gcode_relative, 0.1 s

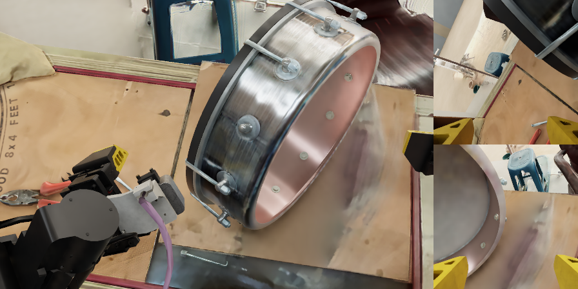R 401 -264 185, 70 55 -44, 39 -83 -41, 69. L 236 148 287, 87 -21 -45, -49 -51 -71, 56. Camera -34 -10 888, 48 8 -87, 12 -99 -3

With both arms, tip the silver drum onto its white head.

T1 G91 G1 X4.9 Y4.2 Z-5.2 A1.3 B-1.3 C0.6 S67.2
T2 G91 G1 X-5.0 Y-17.0 Z-3.2 A3.3 B-2.6 C-4.2 S46.4
